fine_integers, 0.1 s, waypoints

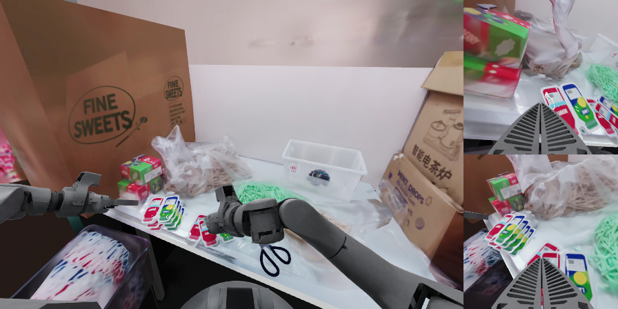R 260 121 81, 61 48 -63, 48 -86 -19, 0. L 336 419 84, 65 -50 -57, -38 -87 33, 0. Base. Camera -240 24 587, 90 2 -44, 2 -100 0
26014,12115,8055,-24814,-5297,-10819,0,33645,41943,8361,24142,-2944,10930,0,0,0,0

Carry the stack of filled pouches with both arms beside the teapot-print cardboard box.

30680,18283,8205,-24193,-3982,-11499,0,33638,41969,8384,24155,-2817,11006,0,-16,-17,-7
